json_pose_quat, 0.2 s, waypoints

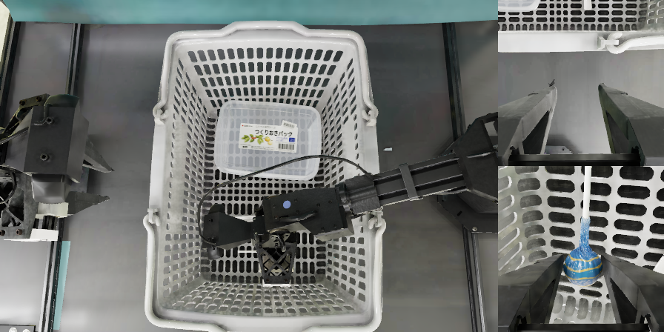R -150 -33 62, -22 -2 -98, 98 2 -22, 24. L -75 198 335, 0 -42 -91, -100 -2 1, 32. Camera -161 -7 795, 24 4 -97, 3 -100 -3
{"right": {"position": [-0.150, -0.033, 0.062], "rotation": [0.072, -0.694, -0.712, 0.082], "gripper": 0.024}, "left": {"position": [-0.075, 0.198, 0.335], "rotation": [0.152, 0.697, -0.684, 0.151], "gripper": 0.032}}

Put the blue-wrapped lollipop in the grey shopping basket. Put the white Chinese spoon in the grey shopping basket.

{"right": {"position": [-0.151, -0.036, 0.050], "rotation": [0.066, -0.696, -0.709, 0.092], "gripper": 0.000}, "left": {"position": [-0.077, 0.197, 0.333], "rotation": [0.150, 0.697, -0.685, 0.150]}}
